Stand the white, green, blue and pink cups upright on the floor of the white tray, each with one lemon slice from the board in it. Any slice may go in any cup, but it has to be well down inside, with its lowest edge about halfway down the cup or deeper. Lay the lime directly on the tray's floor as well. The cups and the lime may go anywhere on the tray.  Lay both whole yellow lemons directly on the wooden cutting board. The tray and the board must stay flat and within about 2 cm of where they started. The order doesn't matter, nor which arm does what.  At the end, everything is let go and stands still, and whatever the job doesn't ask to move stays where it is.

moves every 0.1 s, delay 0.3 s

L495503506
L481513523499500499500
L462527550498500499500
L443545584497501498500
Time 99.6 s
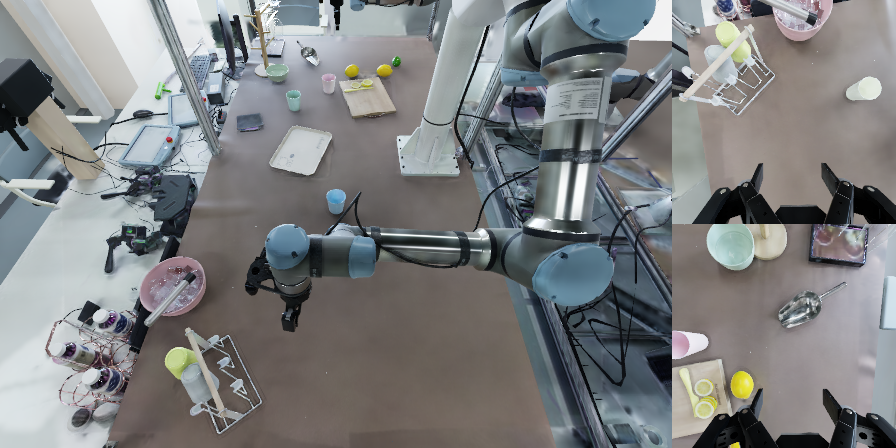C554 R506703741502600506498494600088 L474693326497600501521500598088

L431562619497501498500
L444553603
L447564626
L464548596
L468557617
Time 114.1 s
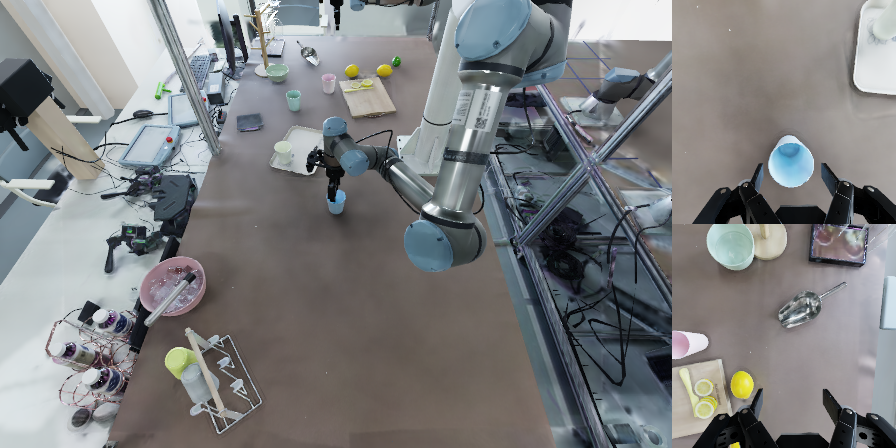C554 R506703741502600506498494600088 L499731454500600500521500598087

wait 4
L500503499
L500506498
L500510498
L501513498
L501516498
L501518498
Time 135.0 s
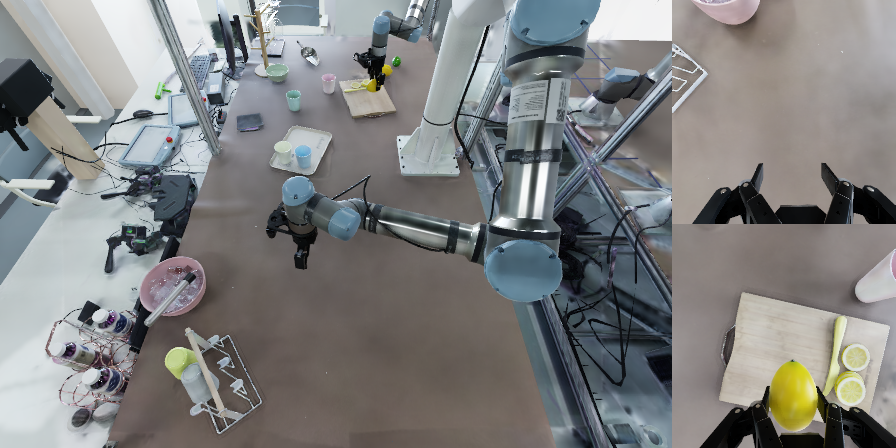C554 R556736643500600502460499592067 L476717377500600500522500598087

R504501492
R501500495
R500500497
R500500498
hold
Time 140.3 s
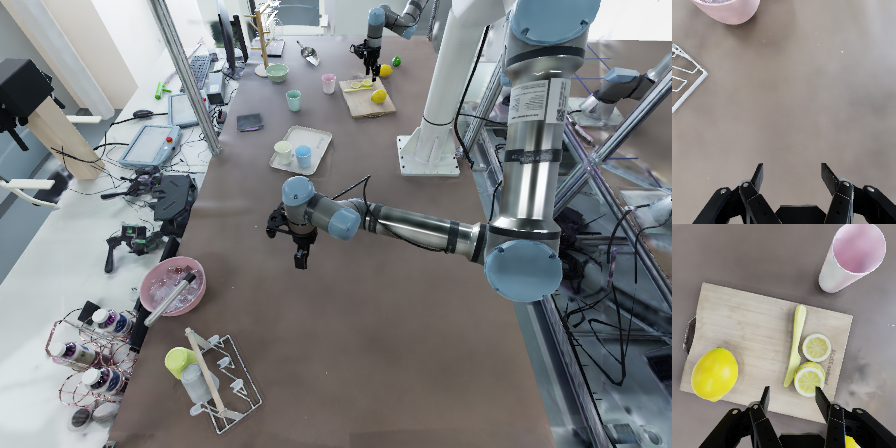C554 R550737669500600500460500591071 L476717377500600500522500598087

R499503504
R499502501
hold
hold
hold
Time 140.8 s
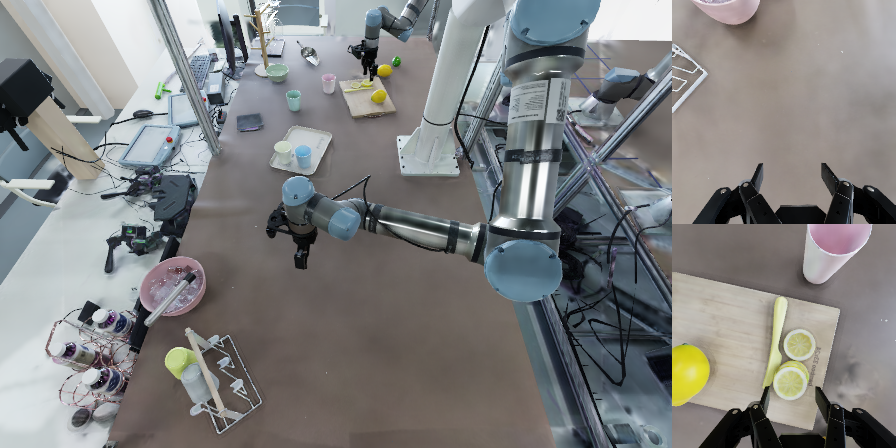C554 R549742677500600500460500591071 L476717377500600500522500598087

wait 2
R500502498
R501505498
R501509498
R501513499
R500513499
R500513500
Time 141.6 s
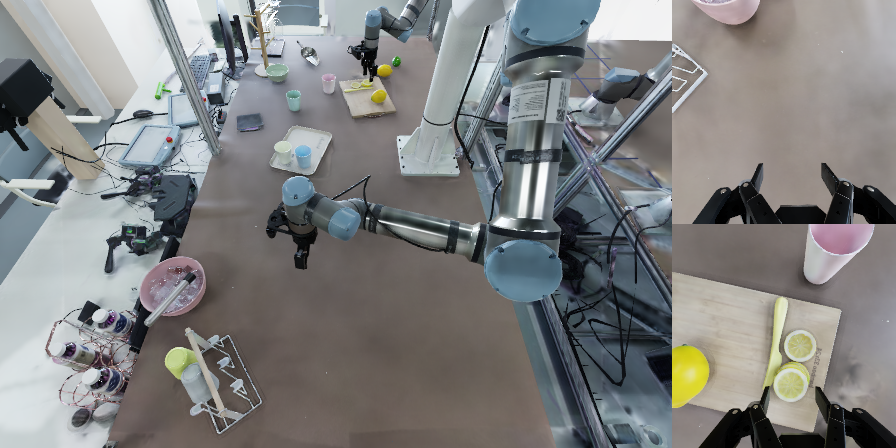C554 R549742676500600499459501591071 L476717377500600500522500598087

R500511500
R500509500
R500507500
R500505500
R500503500
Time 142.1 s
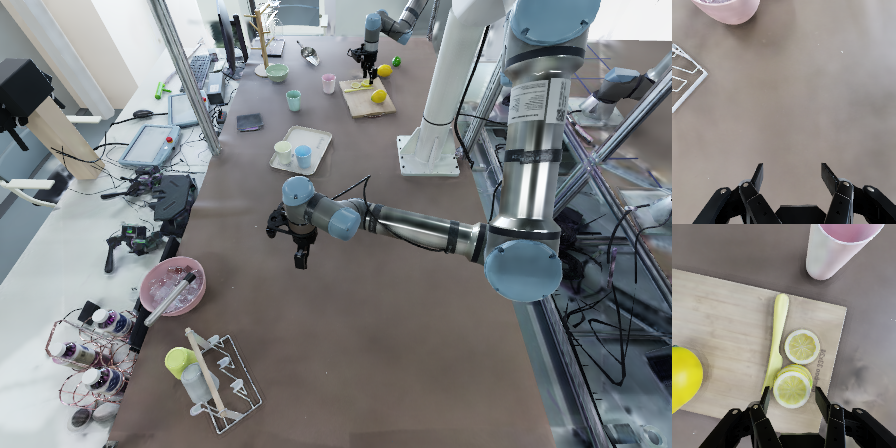C554 R549746676500600499460501591071 L476717377500600500522500598087

R501502500
R501501500500500500460
R501501500500500500460
R500501501500500500460
hold
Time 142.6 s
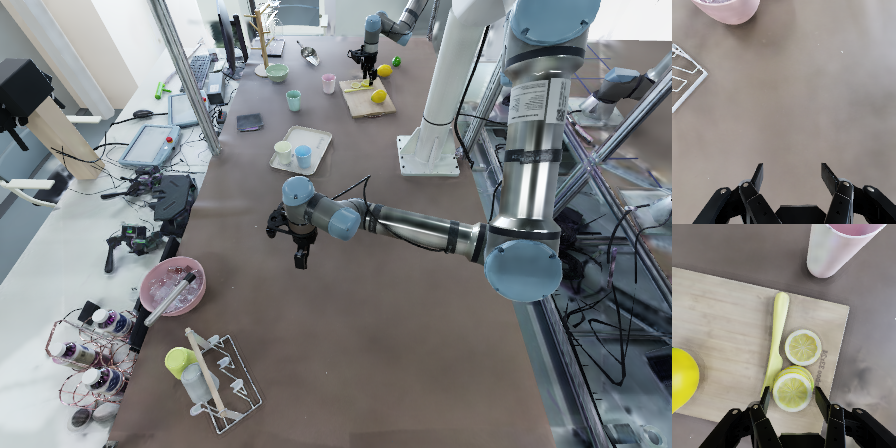C554 R549747676500600499460501591071 L476717377500600500522500598087

R500500501501500500460
R500498501501500500460
R500498501501500500460
R500498501500500500460
hold
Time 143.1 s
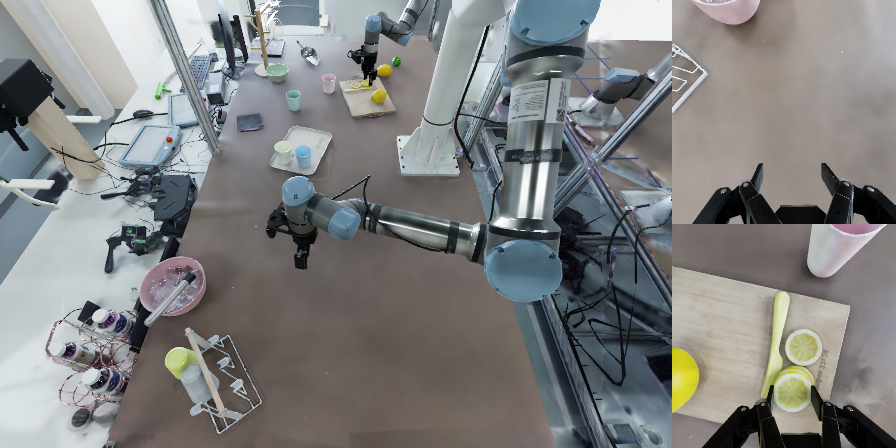C554 R549748676500600499460501591057 L476717377500600500522500598087

hold
hold
hold
R501491502
R500482501
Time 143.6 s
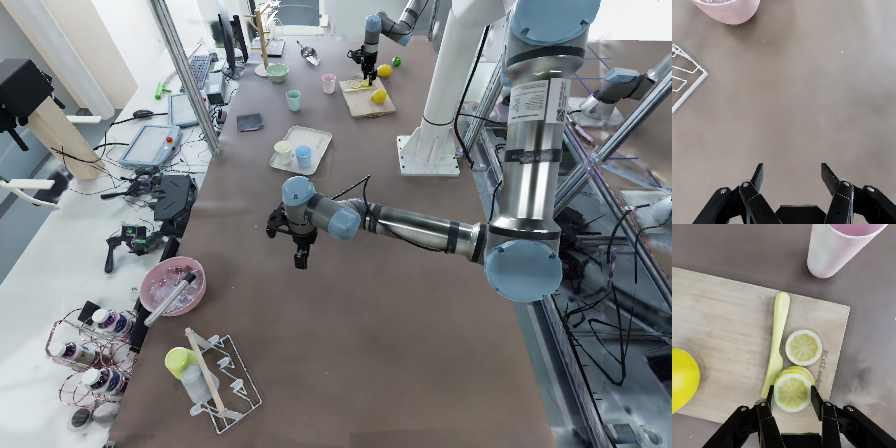C554 R549747676500600500459500591057 L476717377500600500522500598087

R489470499504500502490
R479460498507500503490
R459454496511500505490
R443451494514500506490
R434451493514500506490
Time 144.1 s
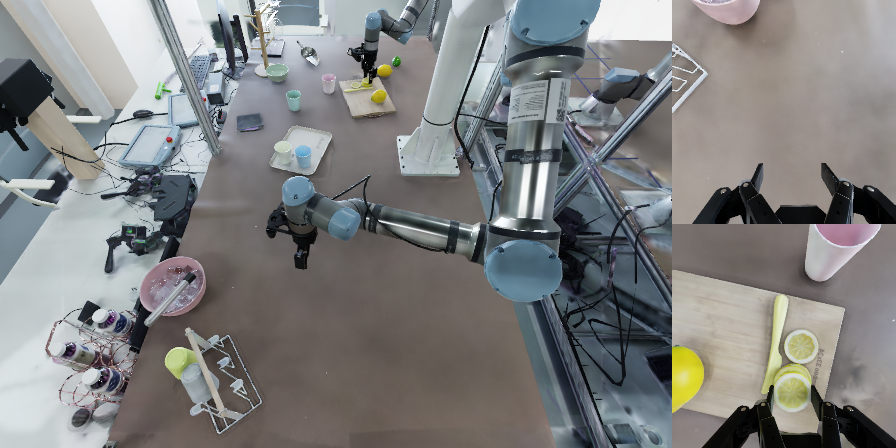C554 R548744676500600500460500591057 L476717377500600500522500598087

R431452491514500506490
R437458492513500506490
R445463493511500505490
R458472495509500504490
R468479496506500503490
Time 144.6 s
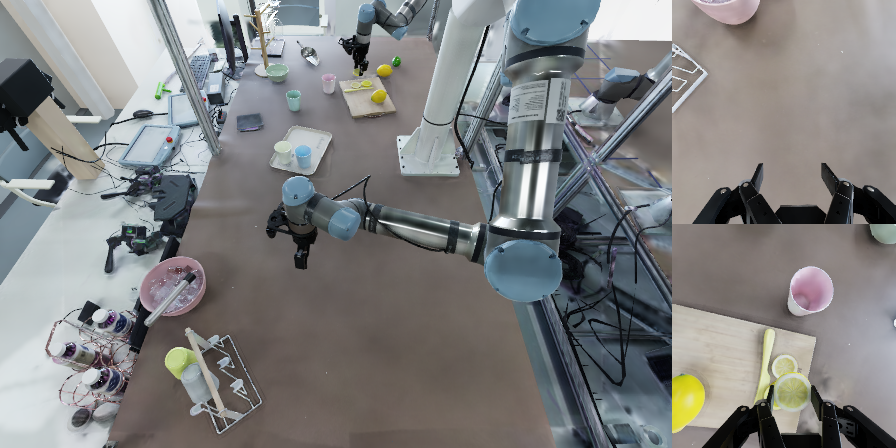C554 R532730675494599513460485590057 L476717377500600500522500598087

R479486497504500502490
R487491497
R493495498
R496497498
R498498498
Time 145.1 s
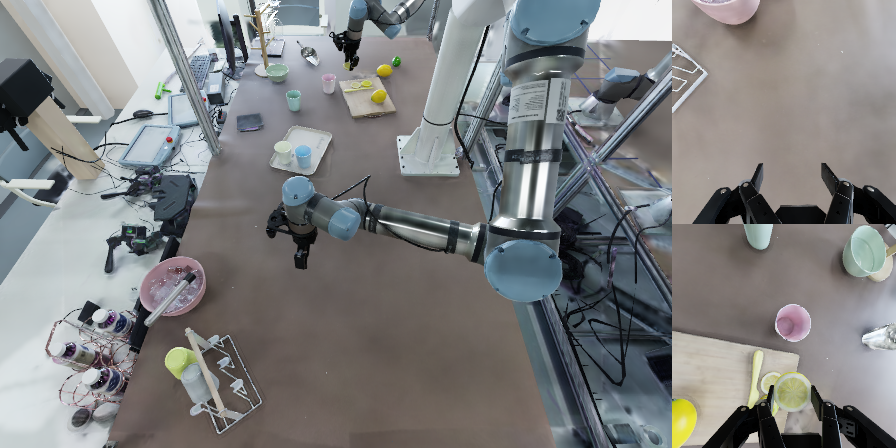C554 R520722674491597522461476589057 L476717377500600500522500598087

R498499498
R499499498
hold
hold
hold
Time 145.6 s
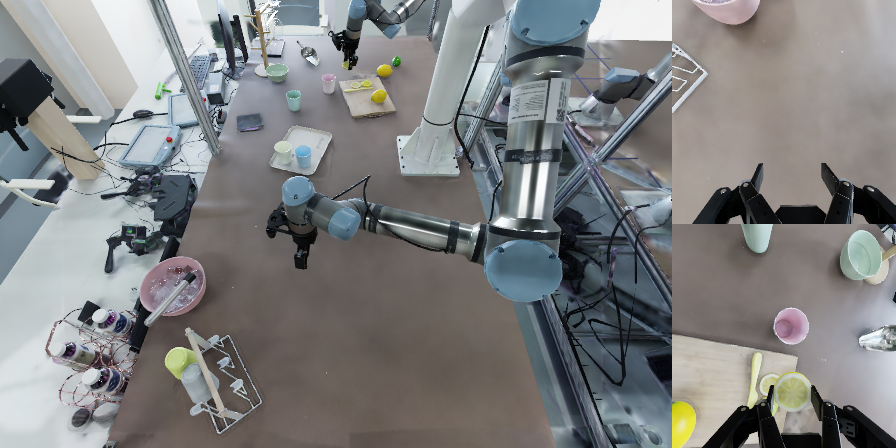C554 R519721674490597523461475589057 L476717377500600500522500598087

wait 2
R484506499503500501490
R446514496510500504490
R410518491516500507490
R400515489518500508490
R419509490514500506490
R446504493510500504490
R470501496506500502490
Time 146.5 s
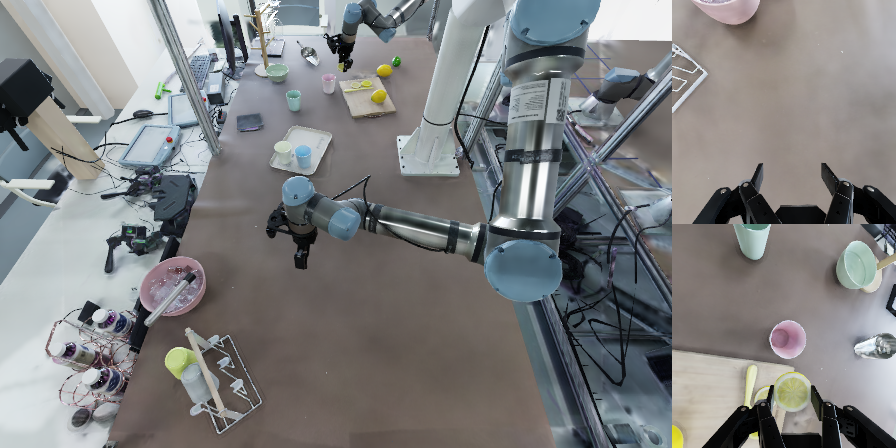C554 R509724672487595529462468587057 L476717377500600500522500598087

R485500499503500501490
R493500500
R496500501
R498500501
hold
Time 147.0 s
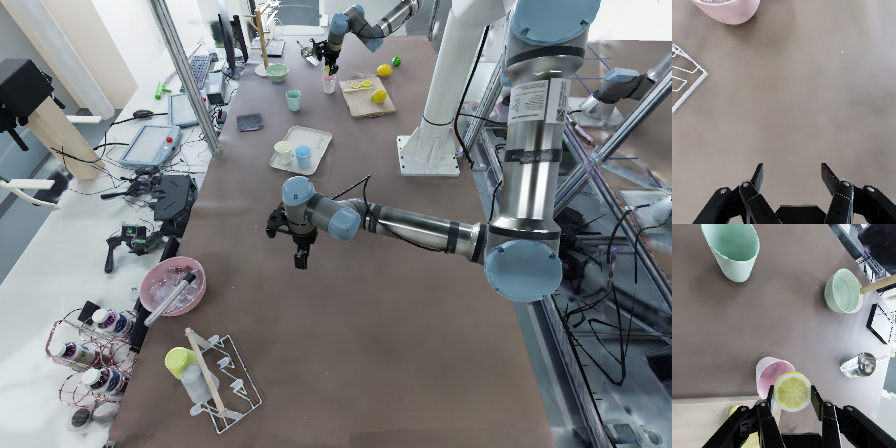C554 R493725670483591538463458583057 L476717377500600500522500598087

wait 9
R500503500
R500506501
R500511501
R500515501
R500518501
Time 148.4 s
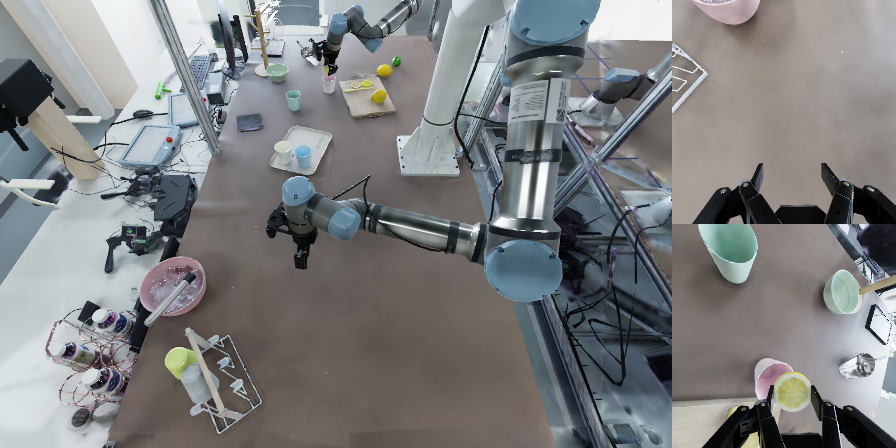C554 R492725670483591538463458583057 L476717377500600500522500598087

R500519501
R500517500
R500516500
R499515500
R499513500
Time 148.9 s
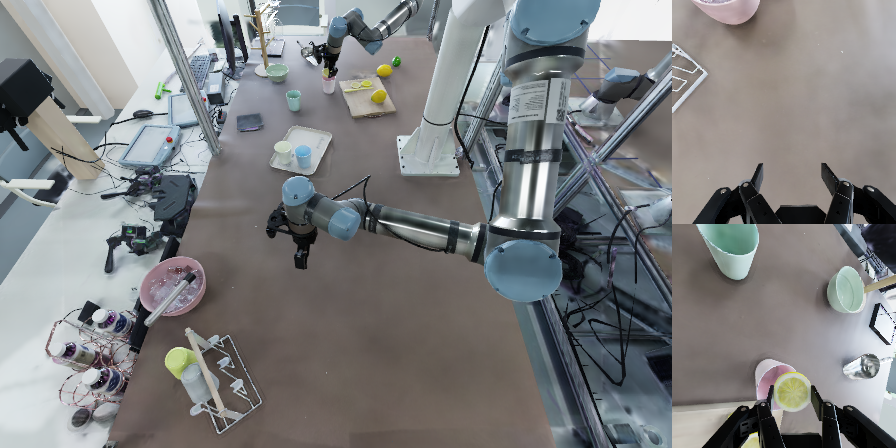C554 R492730670483591538463458583057 L476717377500600500522500598087

R499511499
R499509499
R499506499
R499504499500500500514
R499503500500500500508
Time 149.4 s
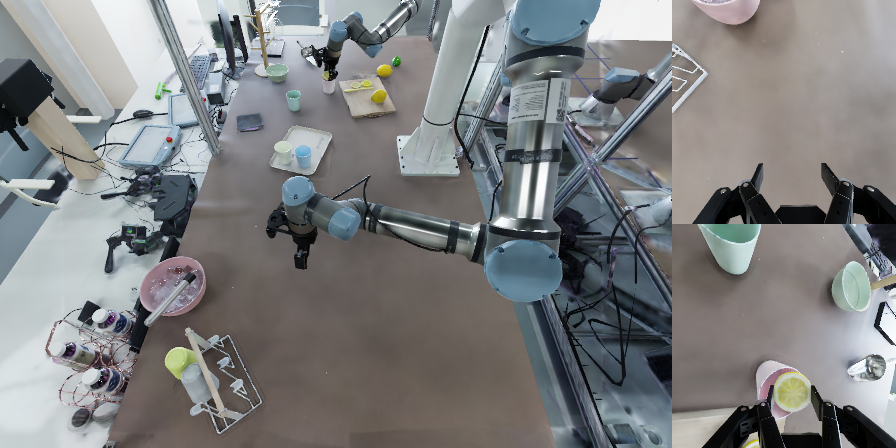C554 R492734670483591539463458583057 L476717377500600500522500598087

R499502500500500500508
R500501500500500500508
R500497499498500499508
R500493499496500498500
R501490498489500495500
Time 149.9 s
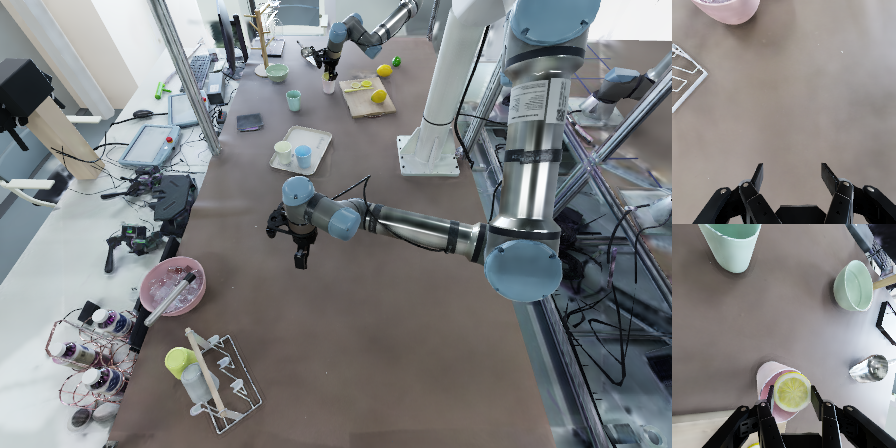C554 R492735670483591538463458583063 L476717377500600500522500598087

R501488497483500493500
R503488495477500490523
R504488494473500488523
R504488493472500488523
R504488492472500488523
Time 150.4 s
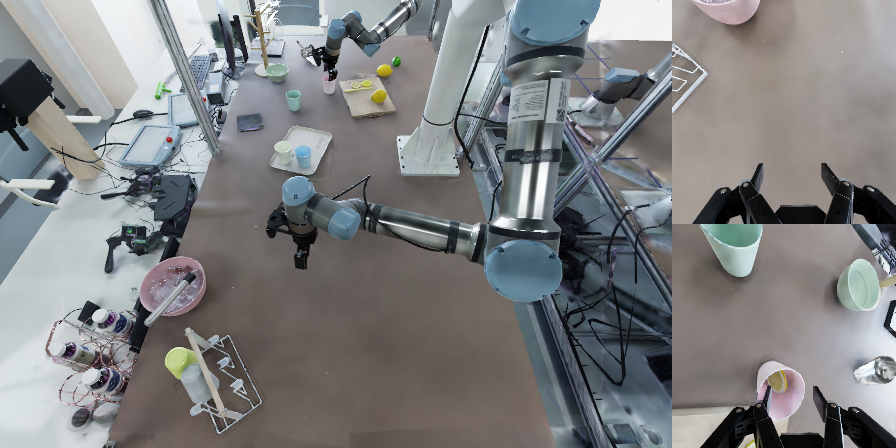C554 R492733669486594531462466586065 L476717377500600500522500598087

R503490494479500491514
R503493497486500494500
R502495499492500497500
R501497500496500498500
R501498501
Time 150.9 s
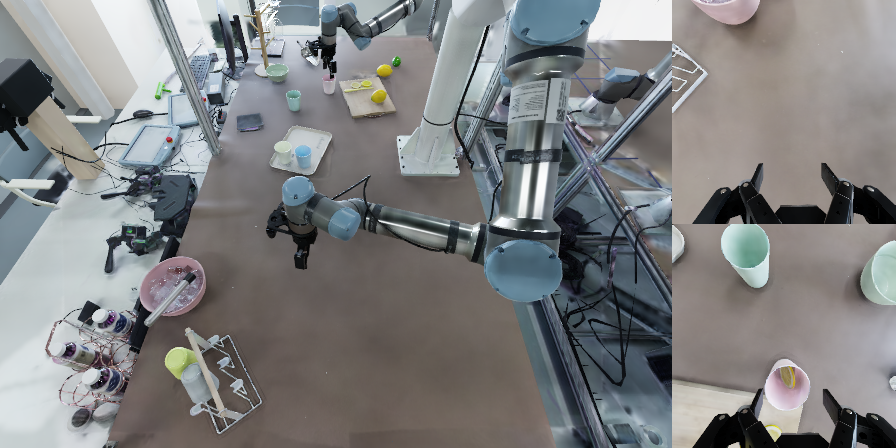C554 R493730667498600505460494591088 L476717377500600500522500598087

R501499502
hold
hold
hold
hold
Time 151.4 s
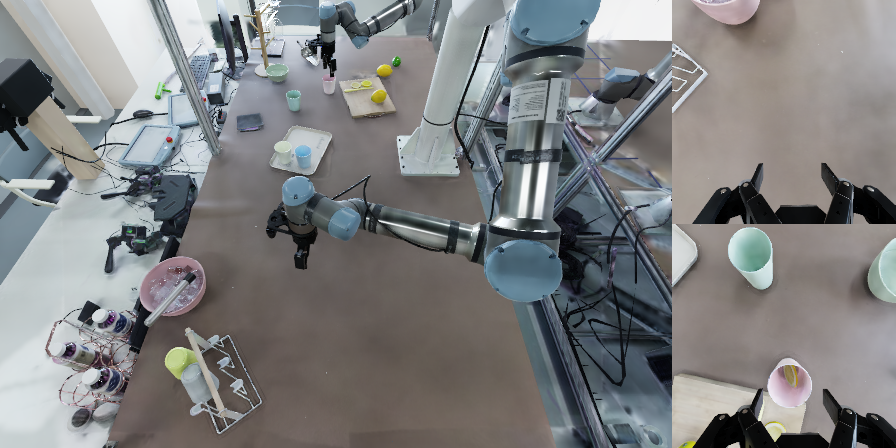C554 R493730667500600500460500591088 L476717377500600500522500598087

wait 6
R501503497
R502506496
R502509496
R501512497
R500515499
R500517500
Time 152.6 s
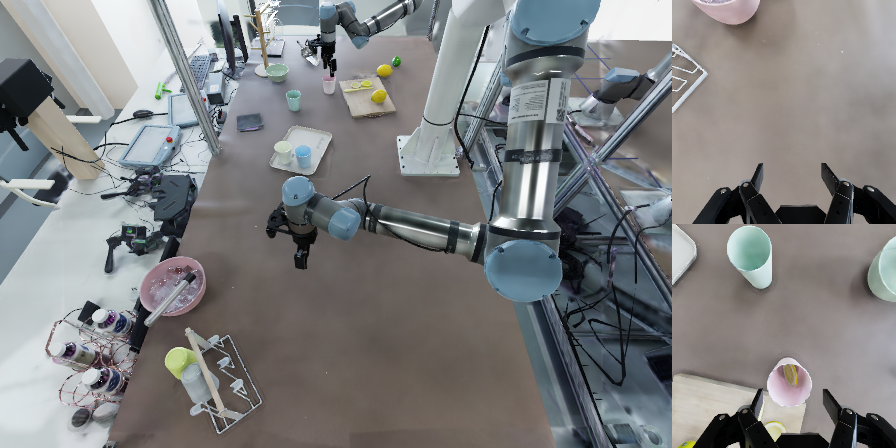C554 R494730667500600500460500592088 L476717377500600500522500598087

R499518500
R499518499
R499519499
R499519499
R499517500
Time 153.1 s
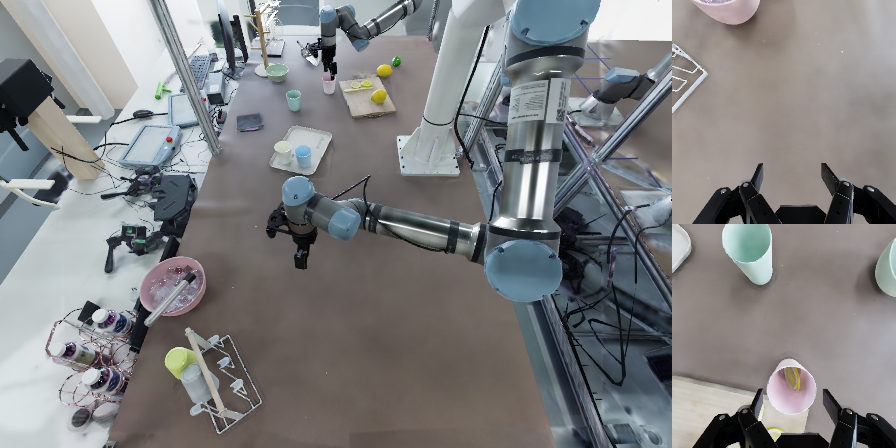C554 R494734666500600500460500592088 L476717377500600500522500598087

R499515500
R499511500
R499508500
R499505499
R499502499
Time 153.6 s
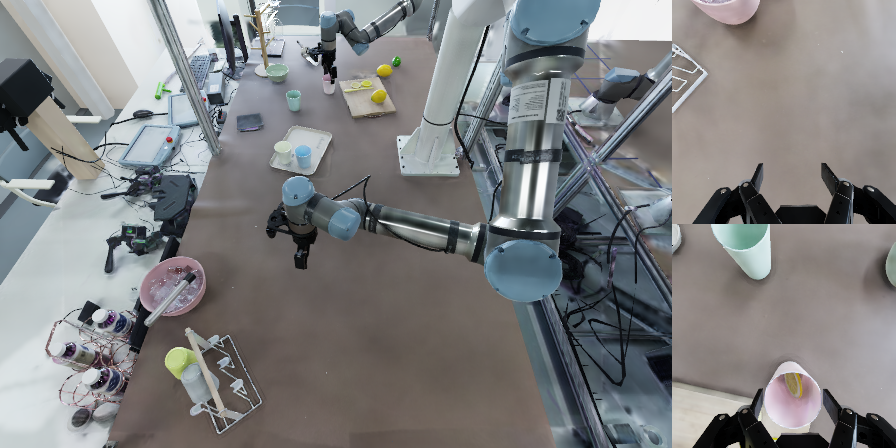C554 R494740666500600500460500592088 L476717377500600500522500598087

R499500499500500500460
R499498499500500500460
R500497500500500500460
R500496500
R500494500500500500460
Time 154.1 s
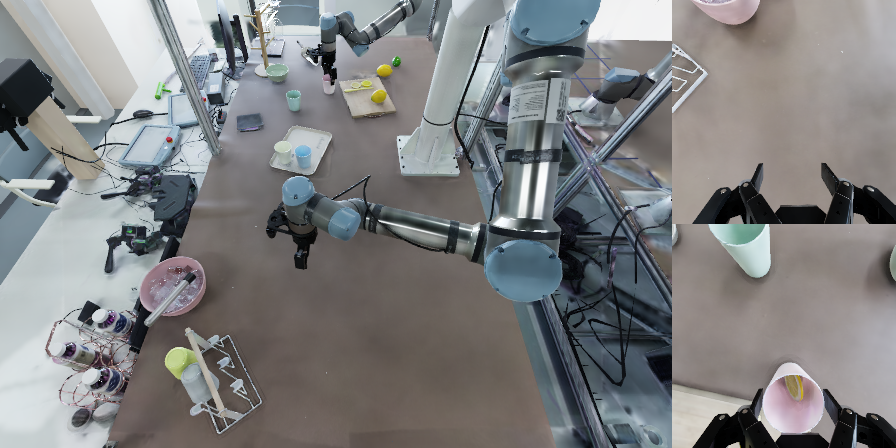C554 R494741666500600500460500592088 L476717377500600500522500598087

R500490501500500500460
R500483501500500500460
R500476501500500500460
R498466490
R497458480
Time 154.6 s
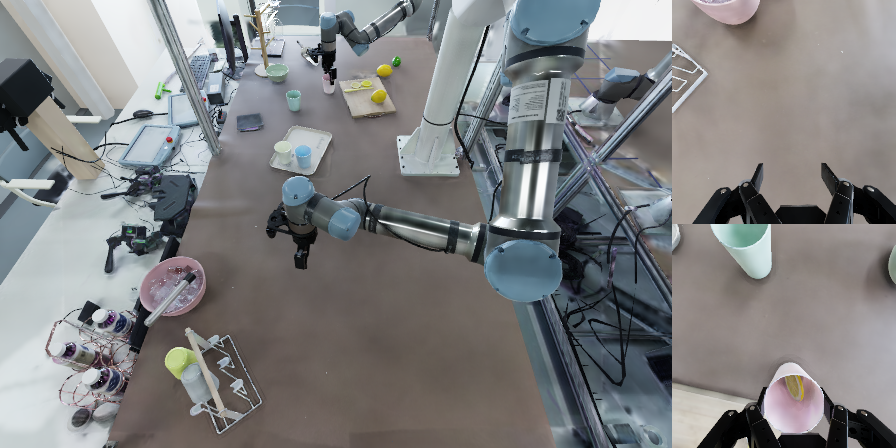C554 R494740666500600500460500592076 L476717377500600500522500598087

R494453461
R491449444
R490450435
R490452432
R491459438
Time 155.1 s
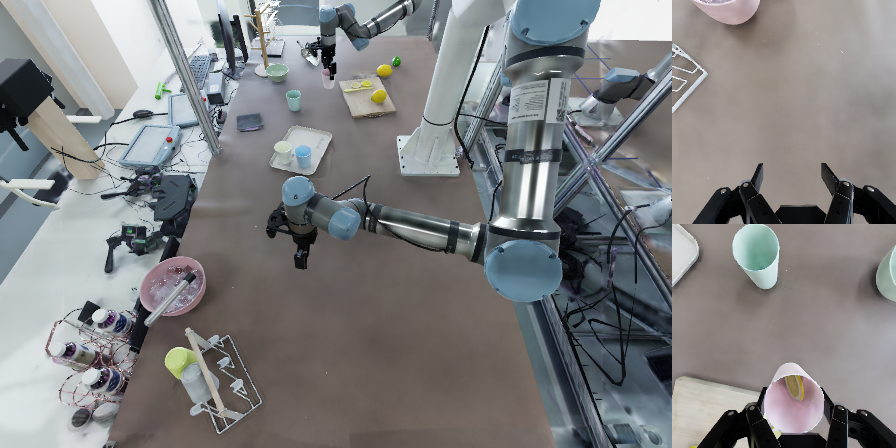C554 R493730662501600500460500592076 L476717377500600500522500598087

R492464445
R494473458
R496480469
R497487480
R498492488
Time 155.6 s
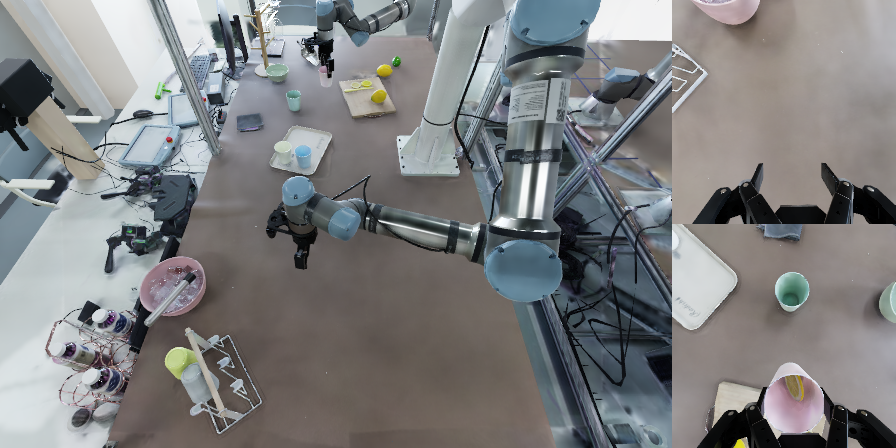C554 R490717643500600500460500592076 L476717377500600500522500598087

R499495493
R499497496
R500498498
hold
hold
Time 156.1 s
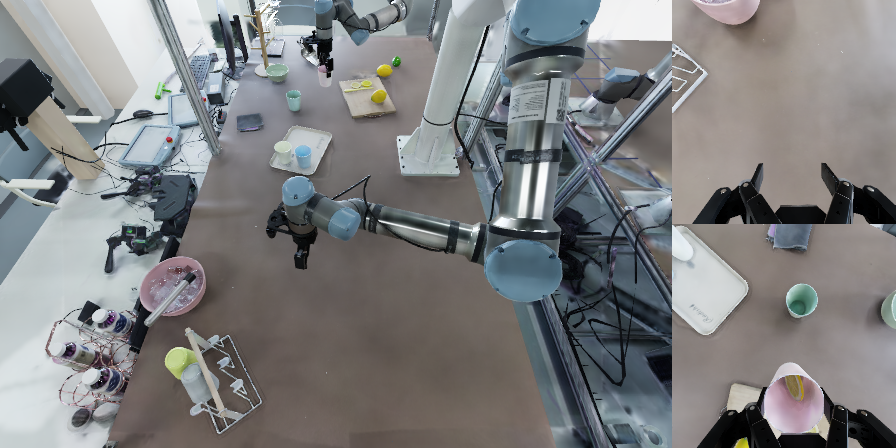C554 R490713637500600500460500592076 L476717377500600500522500598087

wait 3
R496505492
R486515469
R473529433
R464542391
R469537403
R470541374
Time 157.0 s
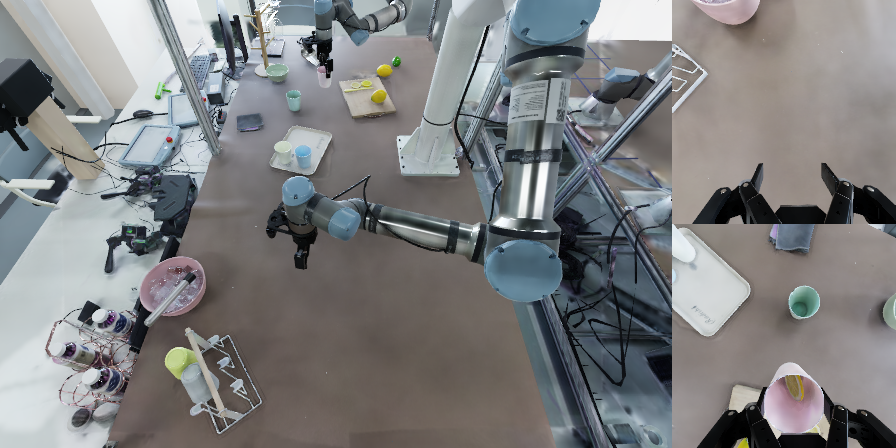C554 R489714634500600500460500592076 L476717377500600500522500598087

R480529403
R484531378
R491529361
R495523385
R500519384
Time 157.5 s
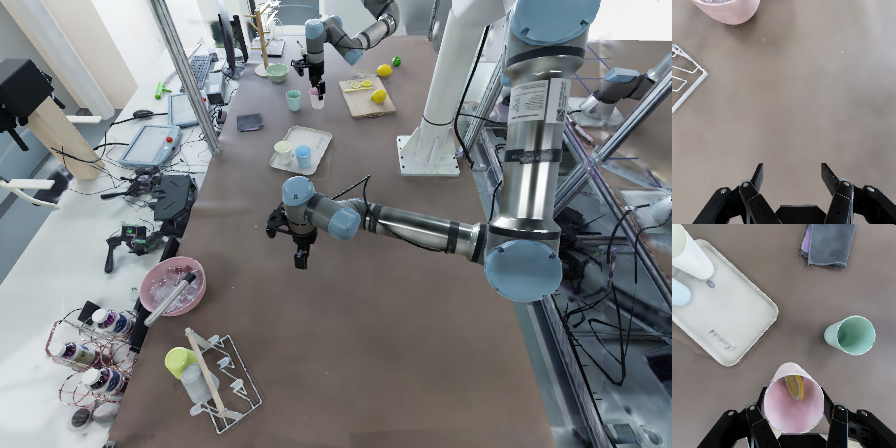C554 R479725604500600500460500591076 L476717377500600500522500598087

R503513407
R503508434
R503505457
R502503477
R501501489
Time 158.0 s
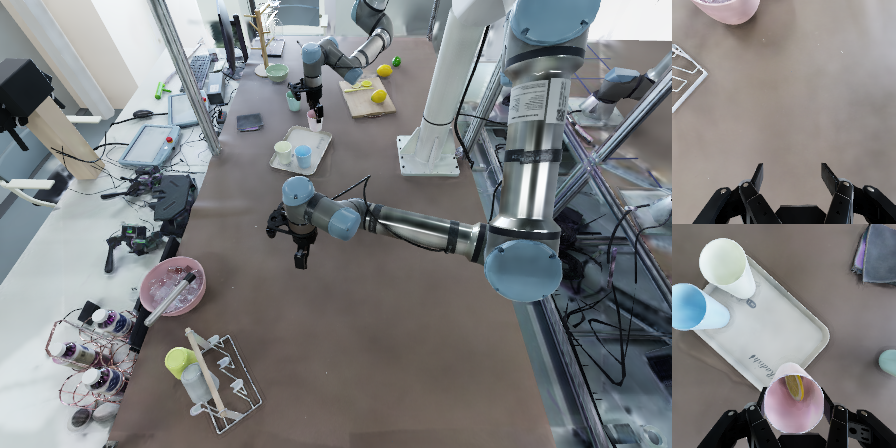C554 R478731569500600500460500592076 L476717377500600500522500598087

R500501495
R500501497
hold
hold
hold
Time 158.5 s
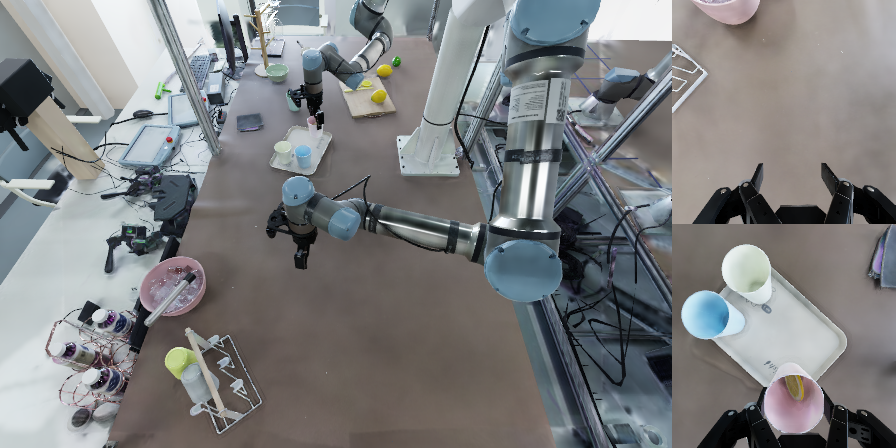C554 R478732561500600500460500592076 L476717377500600500522500598087

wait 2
R501502500
R503505499
R503508499
R503511499
R502514500
R501515501
R501515502
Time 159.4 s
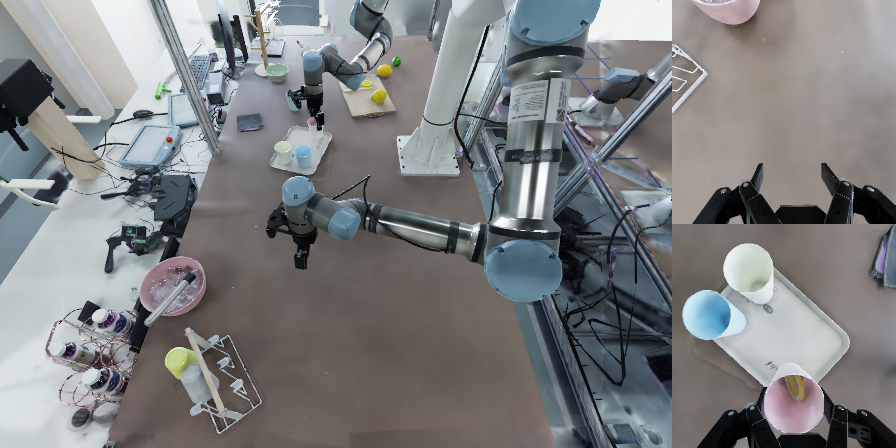C554 R479733560500600500460500591076 L476717377500600500522500598087

R500514502
R500512502
R500510502
R501507502
R501505502
